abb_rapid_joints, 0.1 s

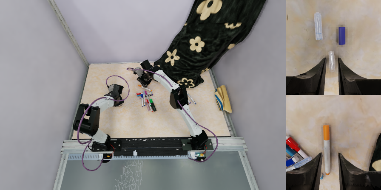R joints 34 150 144 -56 -12 -24, 475 38 43, 25 44 -86, 87 -49 0, 33. L joints -17 91 46 -17 -20 -37, 327 248 18, 52 19 -83, 42 -90 6, 23. Camera -159 27 963, 50 2 -87, -1 -100 -3
T_ROB_R: MoveAbsJ [33.6,150.4,144.4,-55.8,-11.8,-24.1], vmax, fine, tool0;
T_ROB_R: g_MoveTo 33.2;
T_ROB_L: MoveAbsJ [-17.1,90.9,46.1,-16.8,-19.9,-37.2], vmax, fine, tool0;
T_ROB_L: g_MoveTo 23.2;

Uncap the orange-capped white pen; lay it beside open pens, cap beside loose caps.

T_ROB_R: MoveAbsJ [33.6,152.1,144.1,-55.6,-11.7,-24.1], vmax, fine, tool0;
T_ROB_R: g_MoveTo 32.3;
T_ROB_L: MoveAbsJ [-16.8,92.2,45.1,-18.3,-20.8,-37.0], vmax, fine, tool0;
T_ROB_L: g_MoveTo 24.3;
